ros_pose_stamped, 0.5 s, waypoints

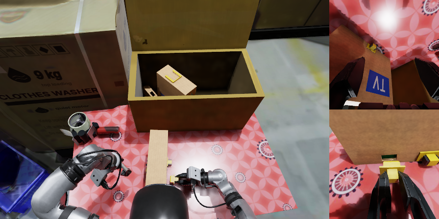R 225 -50 20, 4 93 -35, 100 -6 -2, 16. L 248 167 143, 19 -20 -96, 70 71 -1, 79. Camera 3 0 899, 55 1 -83, 0 -100 0
right_pose: {position: {x: 0.2254, y: -0.0495, z: 0.0200}, orientation: {x: -0.602, y: -0.560, z: -0.407, w: 0.398}}
right_gripper: {position: 0.0158}
left_pose: {position: {x: 0.2485, y: 0.1666, z: 0.1431}, orientation: {x: 0.377, y: 0.916, z: -0.055, w: 0.127}}
left_gripper: {position: 0.0788}

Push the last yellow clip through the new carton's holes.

right_pose: {position: {x: 0.2245, y: -0.0366, z: 0.0183}, orientation: {x: -0.587, y: -0.560, z: -0.418, w: 0.409}}
right_gripper: {position: 0.0000}
left_pose: {position: {x: 0.2485, y: 0.1666, z: 0.1431}, orientation: {x: 0.376, y: 0.916, z: -0.055, w: 0.126}}
left_gripper: {position: 0.0798}
